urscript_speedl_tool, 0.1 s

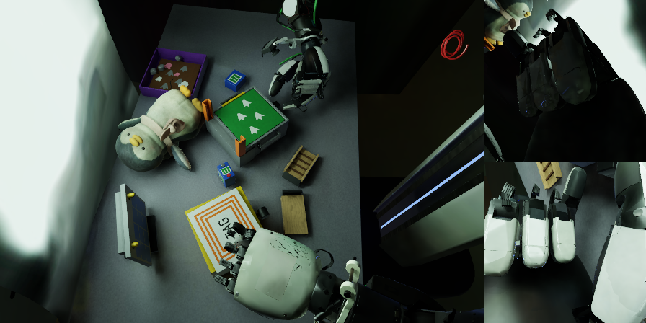R 98 627 499, -49 78 -38, -62 0 79, 34, tips 41 102 69, 45 43 74, 24 75 5, 38 73 -10, 51 70 -25. L 26 490 97, -6 67 74, -93 -31 20, 36, tips 34 -100 76, 37 -38 78, 22 -73 12, 37 -72 -1, 51 -71 -14. Camera 678, 0 89 46, 100 0 0

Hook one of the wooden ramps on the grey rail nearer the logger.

speedl(in_tool([-0.005, 0.003, 0.001, 0.00, 0.00, 0.00]), a=5) # right
rq_move(149) # right
set_thumb([0.000, 0.000, 0.000]) # right
set_index([0.000, 0.000, 0.000]) # right
set_middle([0.000, 0.000, 0.000]) # right
set_ring([0.000, 0.000, 0.000]) # right
set_little([0.000, 0.000, 0.000]) # right
speedl(in_tool([0.000, 0.000, 0.000, 0.00, 0.00, 0.00]), a=5) # left
rq_move(148) # left
set_thumb([0.000, 0.000, 0.000]) # left
set_index([0.000, 0.000, 0.000]) # left
set_middle([0.000, 0.000, 0.000]) # left
set_ring([0.000, 0.000, 0.000]) # left
set_little([0.000, 0.000, 0.000]) # left
